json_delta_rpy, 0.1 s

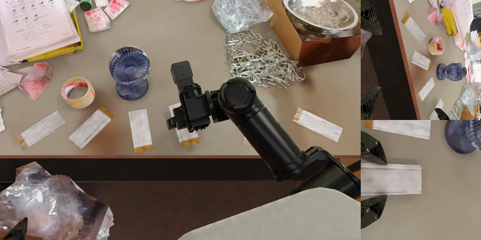R 516 22 42, 33 6 -94, 20 -98 1, 57. L 267 442 163, 75 -31 -58, -38 -93 0, 92. Camera 135 64 815, 45 -3 -89, -8 -100 0

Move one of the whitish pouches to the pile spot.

{"right": {"position": {"x": 0.8, "y": 3.1, "z": -0.7}, "rotation": {"roll": 0.0, "pitch": 0.0, "yaw": -3.3}, "grip": 0.44}}
